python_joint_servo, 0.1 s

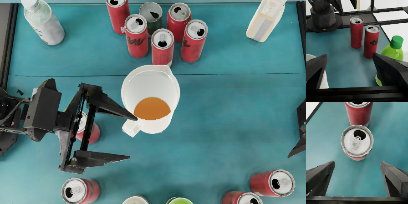R joints 36 -54 60 1 48 0, -122 -293 179, -33 48 -81, 82 57 0, 64. L joints -11 -21 49 -2 -16 2, -74 56 278, -16 -97 -20, -99 16 1, 64. Camera -165 6 807, 28 1 -96, 0 -100 -1
right.servo_j([0.631, -0.943, 1.048, 0.009, 0.841, -0.005])
right.gripper.move(0.064)
left.servo_j([-0.186, -0.375, 0.852, -0.041, -0.281, 0.034])
left.gripper.move(0.064)

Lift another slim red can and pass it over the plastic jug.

right.servo_j([0.633, -0.915, 1.034, 0.009, 0.840, -0.005])
right.gripper.move(0.065)
left.servo_j([-0.183, -0.375, 0.864, -0.033, -0.287, 0.028])
left.gripper.move(0.065)
